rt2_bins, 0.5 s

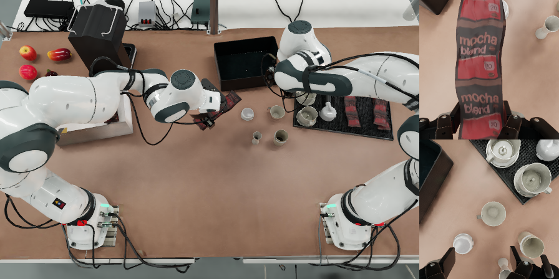R 447 -253 214, 0 -3 -100, -76 -65 2, 76. L 328 50 190, 13 -15 -98, -76 -65 0, 57. Camera -191 18 1187, 40 1 -92, 0 -100 -1

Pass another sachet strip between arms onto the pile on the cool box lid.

0 132 72 118 128 127 142 39 136 163 131 128 126 155 206
